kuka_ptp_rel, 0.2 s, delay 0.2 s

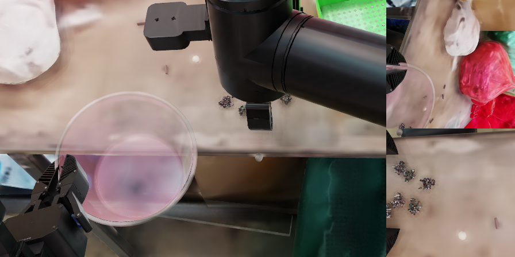R joints -75 -1 90 -56 -6 63 75, 505 -14 -6, -14 2 -99, 98 -16 -14, 94. L joints 23 32 7 -145 71 45 44, 409 226 97, 83 -9 -55, 5 -97 24, 4. Camera 145 -19 860, 36 11 -93, -10 -98 -15

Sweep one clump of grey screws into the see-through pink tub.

R: PTP_REL {A1 -0.03, A2 0.05, A3 0.02, A4 0.01, A5 0.00, A6 0.05, A7 0.02}
L: PTP_REL {A1 3.27, A2 -1.61, A3 -6.54, A4 3.90, A5 -10.59, A6 -5.99, A7 -5.88}
L: GRIP(0.0)
